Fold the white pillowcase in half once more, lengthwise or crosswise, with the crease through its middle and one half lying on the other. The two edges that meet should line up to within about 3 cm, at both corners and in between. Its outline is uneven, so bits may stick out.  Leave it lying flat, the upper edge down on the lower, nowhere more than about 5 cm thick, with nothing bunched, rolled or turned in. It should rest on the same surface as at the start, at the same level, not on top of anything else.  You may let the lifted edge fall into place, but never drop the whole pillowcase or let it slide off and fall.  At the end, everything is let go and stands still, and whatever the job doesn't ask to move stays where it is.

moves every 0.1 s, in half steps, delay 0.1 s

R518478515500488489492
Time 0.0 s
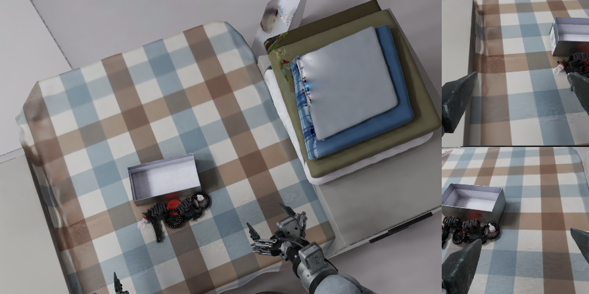C572 R528827311454557568584501555089e631741215 L431827274477558578596501528088e464752130

R533456532500476478493
R543442551504470474487
R545446551504468474491
R549456551504470474487
R549462551504472474491
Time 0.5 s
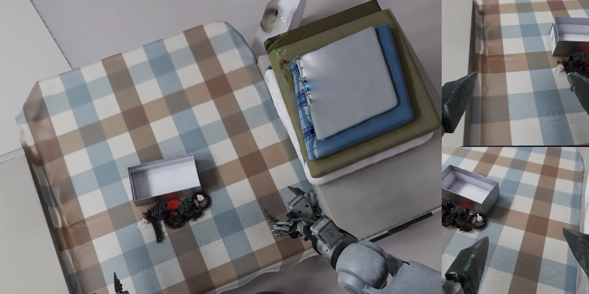C572 R537818319452566557569488572074e640727230 L431827274477558578596501528088e464752130

R532476534502482484494
R534480534502482484491
R547484539500476478492
R540484541503484482494
R542486542503484482491
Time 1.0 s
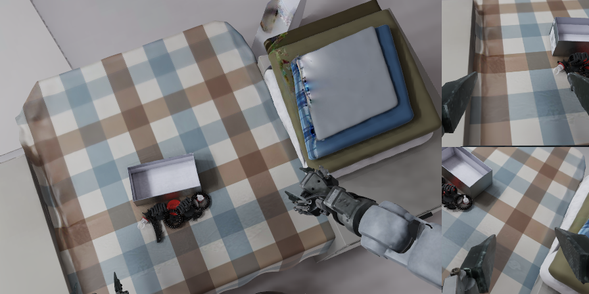C572 R547812328453574548550477583061e645713241 L431827274477558578596501528088e464752130

R546488541500476478492e502462533
R541488543502484484494e502468529
R540492541503484482491
R548494542500476477492
R540490541502484484494
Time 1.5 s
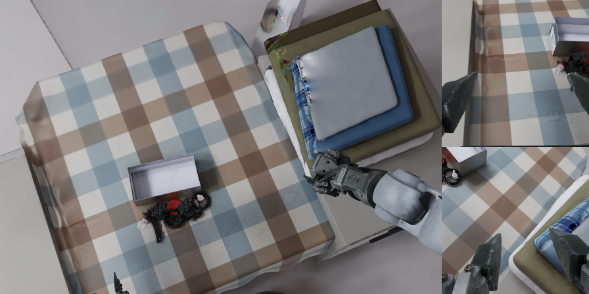C572 R556810337458581540529471591049e645706248 L431827274477558578596501528088e464752130

R541492543502484484491
R548498544500476478492
R538494542504484484495
R538496540502484484500
R546502541500476478500
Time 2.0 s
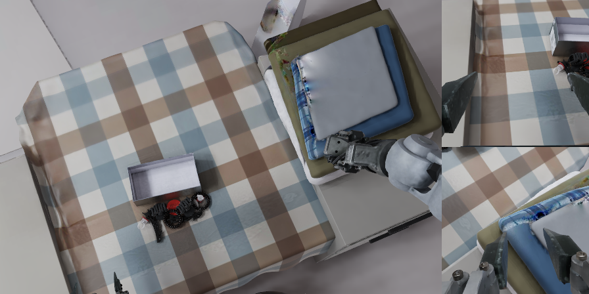C572 R566808346465587534509467594039e644703255 L431827274477558578596501528088e464752130

R537496544501484485500
R538502540501484485500
R549508544500476478500
R539504538502484484500
R533506536501486485500
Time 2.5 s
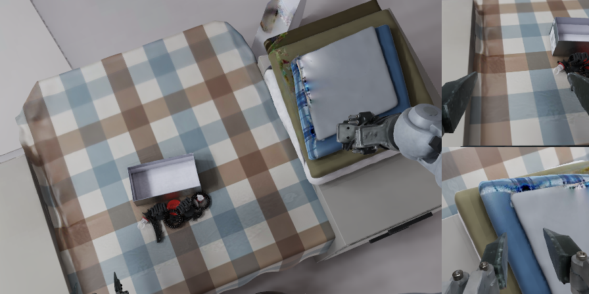C572 R577809356474592528486467593039e642701263 L431827274477558578596501528088e464752130

R535512531500482483500
R537510538500484483500
R520506520499490491500
R517508517501492492500
R518512515501492492500
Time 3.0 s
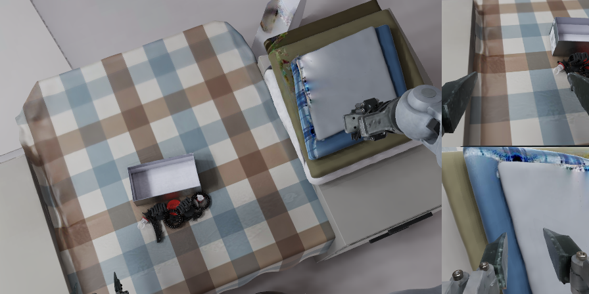C572 R583811363481595526471469591039e640700270 L431827274477558578596501528088e464752130

R517514513499492491500
R515512510498492493500
R512510509500492494500
R514510509500494494500
R510508508500494496500
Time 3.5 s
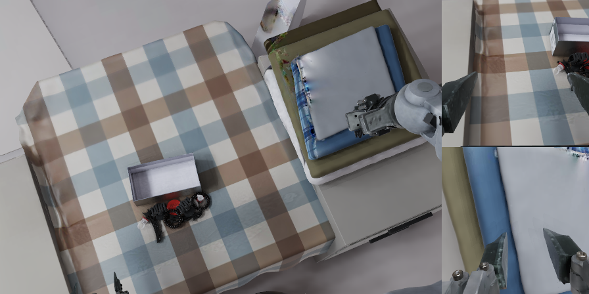C572 R587813366485596525463471588039e639699274 L431827274477558578596501528088e464752130

R512508509500494496500
R511508506
R506504502
hold
hold
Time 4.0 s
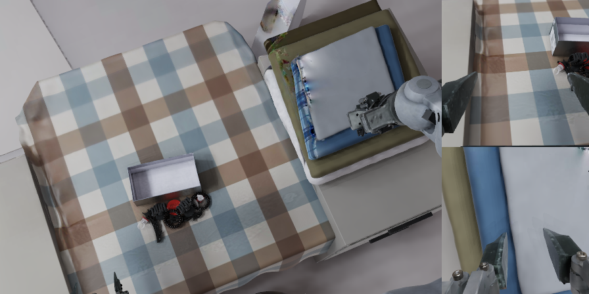C572 R588815368487596524459472587039e638699276 L431827274477558578596501528088e464752130

hold
R503506499
R503510499
R503514497
R501514496
R501516496
R499516497
R501512498
